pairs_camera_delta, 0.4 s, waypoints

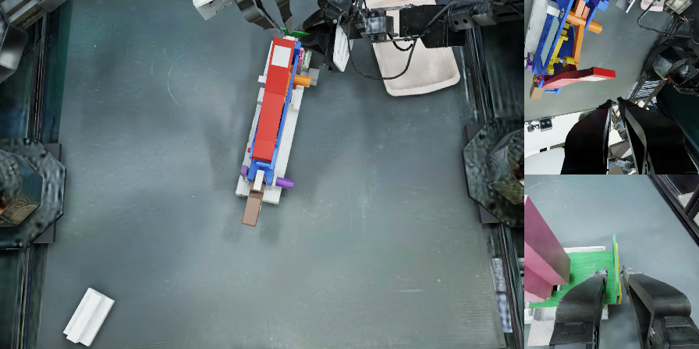R 66 -261 913, -84 -6 54, 23 -94 26, 11. L 30 -196 643, 46 42 78, 86 -43 -27, 0. Camera 874, -1 -24 -97

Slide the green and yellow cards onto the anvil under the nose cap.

R: position x=-2 y=-1 z=-7 rotation rx=+0.6 ry=-0.9 rz=-0.7 grip=-1 | L: position x=+0 y=+0 z=+0 rotation rx=+0.0 ry=-0.1 rz=-0.1
